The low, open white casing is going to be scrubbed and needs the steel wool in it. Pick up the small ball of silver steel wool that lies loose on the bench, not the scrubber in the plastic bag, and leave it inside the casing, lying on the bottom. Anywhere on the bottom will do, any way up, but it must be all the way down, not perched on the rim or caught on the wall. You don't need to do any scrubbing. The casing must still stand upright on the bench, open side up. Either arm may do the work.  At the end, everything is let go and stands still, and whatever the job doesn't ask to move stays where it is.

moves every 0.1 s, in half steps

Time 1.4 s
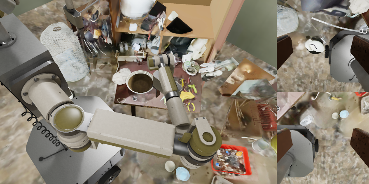C557 R535718380503600499570498429084 L400719511499600500570501428084

R489514511502498500500
R477532521502496500500 L500502496
R460554536502494498493 L498502496
R449570547504492498493
R436586556506488498493
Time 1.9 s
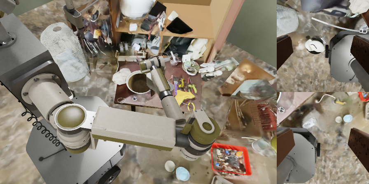C557 R528729390506600504574498433076 L400719511499600500570501428084

R430594564506486496495
R426596566506486496493
R426596566506488498494
R426596564506488498493
R426596564506486498494
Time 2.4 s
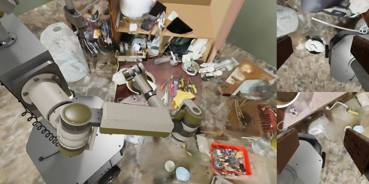C557 R511752409510599512581499442063 L400719511499600500570501428084

R426598564506486498493
R428598564506488496495
R430600564506488496495
R432602564506486498500
R444596555504488498500
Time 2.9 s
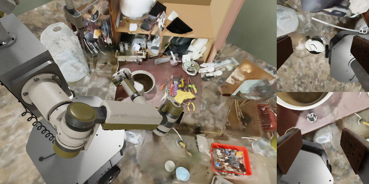C557 R495777428512597521588500452054 L400719511499600500570501428084

R455588547504490498500
R470572536504492498500
R480562525502494498500
R491546513
R496534506500498500500
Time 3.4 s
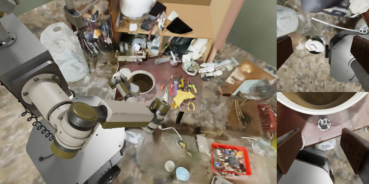C557 R490791437513596525590499457054 L400719511499600500570501428084

R500520500
R500510494
R500504494
R500504494
R500506492
R500506492
R500504496
R500504496
R500504496
R500504496
R500502496
R500502494
R500504494
R500504496
R500504496
R500504496
R500504496
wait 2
R506518500
R512534505498500502500
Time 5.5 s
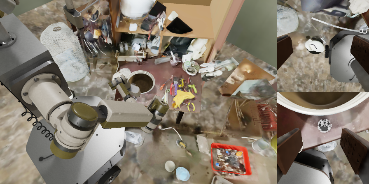C557 R491795438512596525591499458054 L400719511499600500570501428084

R513554509496498502500
R517564513496498502500
R513560511
R507552510498498502500
R502540506
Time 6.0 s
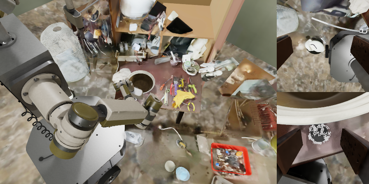C557 R494810441511597523591499459054 L400719511499600500570501428084

R502528504
R500518502
R500512502
R500506502
hold
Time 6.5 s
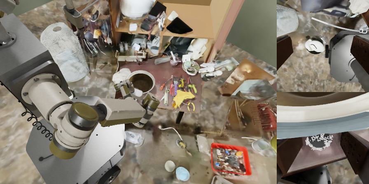C557 R495813442511597522591499460054 L400719511499600500570501428084

hold
hold
R498502498498500502460
R500500498498500502460
R502500500500500500466
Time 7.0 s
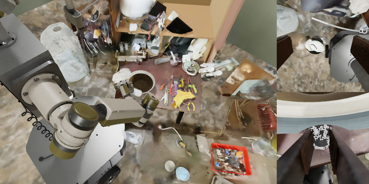C557 R493813442509597522592501460019 L400719511499600500570501428084

R500500500500500500481
R500500500500500500481
R500500500500500500481
R498486494
R497470490
R497446486
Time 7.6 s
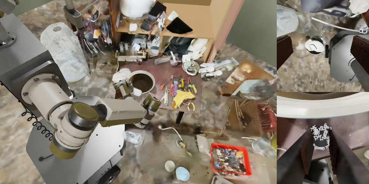C557 R492809440509597521592500460019 L400719511499600500570501428084

R497430480
R501424488
R502422498
R504434504
R505450508
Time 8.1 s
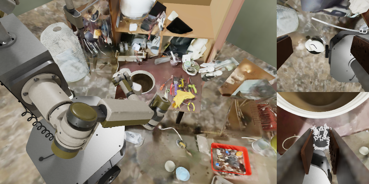C557 R492792438509597522592500460019 L400719511499600500570501428084

R504476506
R502494502
hold
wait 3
R509498519502500500490
R516494537504500498490
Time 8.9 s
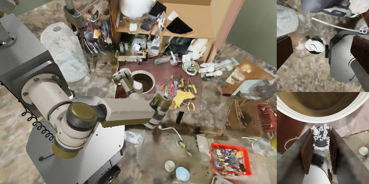C557 R494789440509597522591500459019 L400719511499600500570501428084

R524490562504498496490
R531490582506498496490
R533506586508500499490
R529526582506498498490
R522552565506498496490
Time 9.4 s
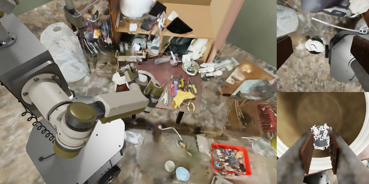C557 R503792461512595528592500461019 L400719511499600500570501428084

R515570551506498496490
R508574531504500498490
R503564522504500500490
R501550516
R501538512502500498490
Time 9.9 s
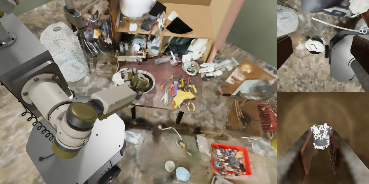C557 R506808468513594532592500462019 L400719511499600500570501428084

R497524510
R496516504
R498506504
hold
hold
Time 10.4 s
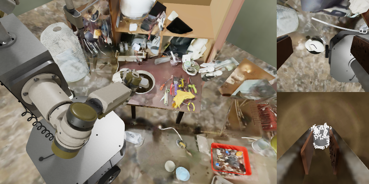C557 R506811469513594533592500462019 L400719511499600500570501428084

hold
R500500500502500500529
R500500500502500500529
R500502498500500500520
hold
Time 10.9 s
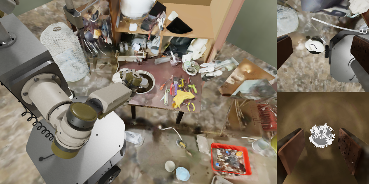C557 R505811470513593534593501462047 L400719511499600500570501428084

hold
hold
R498482494
R497466490
R497440478
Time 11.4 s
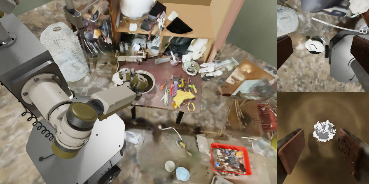C557 R502806468513593533592501462047 L400719511499600500570501428084

R494418470
R496410466
R496408468
R498428476
R499448484
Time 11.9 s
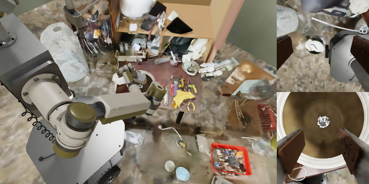C557 R500785460513593533593501462047 L400719511499600500570501428084

R499474492
R502492498
hold
hold
hold
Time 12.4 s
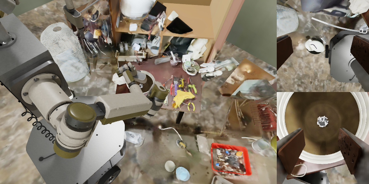C557 R500783460513593534593501462047 L400719511499600500570501428084

hold
hold
hold
hold
hold
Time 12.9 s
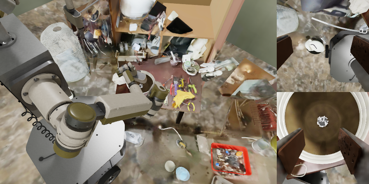C557 R500783460513593534593501462047 L400719511499600500570501428084

hold
hold
hold
hold
hold
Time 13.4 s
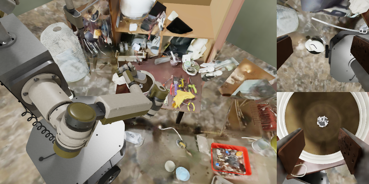C557 R500783460513593534593501462047 L400719511499600500570501428084

done
